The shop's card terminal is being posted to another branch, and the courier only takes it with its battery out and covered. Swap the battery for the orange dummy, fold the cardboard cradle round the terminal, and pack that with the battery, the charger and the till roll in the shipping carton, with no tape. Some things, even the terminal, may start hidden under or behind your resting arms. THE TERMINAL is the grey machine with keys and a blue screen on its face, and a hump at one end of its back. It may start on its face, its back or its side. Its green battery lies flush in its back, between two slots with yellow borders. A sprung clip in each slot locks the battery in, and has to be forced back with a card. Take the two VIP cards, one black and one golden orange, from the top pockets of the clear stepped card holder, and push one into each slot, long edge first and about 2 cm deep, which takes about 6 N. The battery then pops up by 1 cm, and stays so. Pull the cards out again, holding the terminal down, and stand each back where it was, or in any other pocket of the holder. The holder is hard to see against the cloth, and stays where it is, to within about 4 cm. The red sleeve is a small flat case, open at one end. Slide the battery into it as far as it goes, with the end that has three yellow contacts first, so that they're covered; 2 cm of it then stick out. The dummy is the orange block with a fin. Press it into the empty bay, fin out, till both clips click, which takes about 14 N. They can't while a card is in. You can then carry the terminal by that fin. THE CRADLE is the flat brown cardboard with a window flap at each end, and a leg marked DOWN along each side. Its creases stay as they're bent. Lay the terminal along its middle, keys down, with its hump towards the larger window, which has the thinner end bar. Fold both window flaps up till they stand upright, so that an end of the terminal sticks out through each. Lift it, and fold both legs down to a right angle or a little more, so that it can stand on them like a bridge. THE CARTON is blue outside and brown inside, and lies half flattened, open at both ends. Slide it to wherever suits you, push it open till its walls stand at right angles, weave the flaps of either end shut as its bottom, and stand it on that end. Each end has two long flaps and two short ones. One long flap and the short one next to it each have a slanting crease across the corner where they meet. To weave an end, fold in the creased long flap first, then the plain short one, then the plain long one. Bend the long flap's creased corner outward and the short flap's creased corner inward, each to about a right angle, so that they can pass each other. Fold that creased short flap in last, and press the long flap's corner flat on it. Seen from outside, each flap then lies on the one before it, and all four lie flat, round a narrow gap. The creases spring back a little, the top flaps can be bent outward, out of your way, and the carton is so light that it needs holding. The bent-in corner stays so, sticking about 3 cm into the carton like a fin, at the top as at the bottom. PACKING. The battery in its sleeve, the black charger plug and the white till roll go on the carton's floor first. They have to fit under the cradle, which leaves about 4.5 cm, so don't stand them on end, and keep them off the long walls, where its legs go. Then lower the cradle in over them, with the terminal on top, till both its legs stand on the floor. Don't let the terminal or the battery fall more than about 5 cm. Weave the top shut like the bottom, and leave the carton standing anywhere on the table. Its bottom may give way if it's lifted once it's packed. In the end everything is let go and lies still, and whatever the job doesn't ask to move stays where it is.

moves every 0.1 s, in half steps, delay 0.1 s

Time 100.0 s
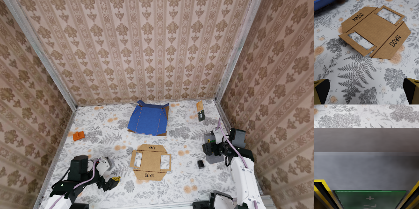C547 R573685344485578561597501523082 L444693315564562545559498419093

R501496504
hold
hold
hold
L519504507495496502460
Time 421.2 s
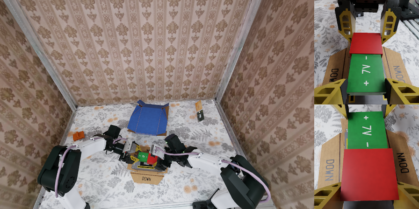C547 R495702331431571514520500598054 L473696335588545485484498401047

R497496503 L494500511502504494490
R499496504 L497500509
L497500508503502499490
L502500507
L509500505
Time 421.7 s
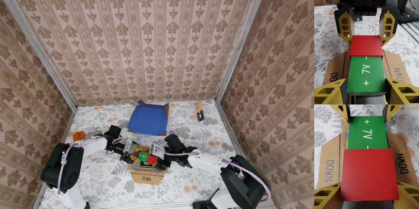C547 R494701331431571514520499598054 L474697335590541483482499402047

L516500503
L518502502
L519504500
L517504500
L515504499
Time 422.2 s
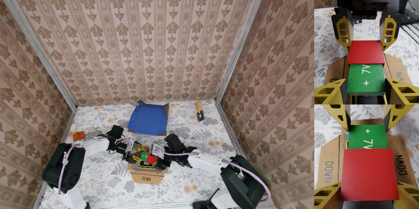C547 R494701331430570515520499598054 L478696335590540482480500402047

L515504499
L509504499
L509504499501498504490
L511504500501496504490
L509504499502496505490
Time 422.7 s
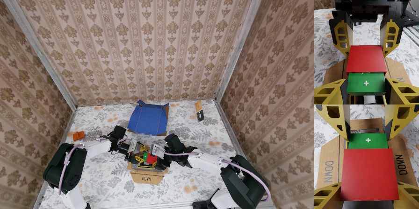C547 R494701331430570515520499598054 L481697334590540481480499402047

L511502500502498505490
L514500503504498506490
R497496503 L511498504504498506490
R497496503 L511498504507498505490
R497494503 L509498503507498505490
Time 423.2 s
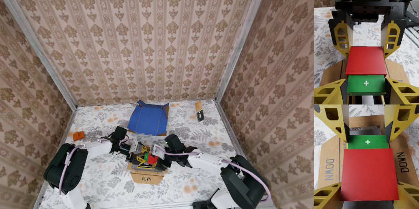C547 R495702331431571514520500598054 L482697334590540481481497402047

R495494502 L509498503507498505490
R494494504 L507496505507498505490
R494494504 L507496505507500505490
R494494504 L507496505507500505490
R494494504 L507496505507500505490
R494494504 L507496505507500505490
R494492504 L507496505507498505490
R494492504 L507496505507498505490
R494492504 L507496505505498504490
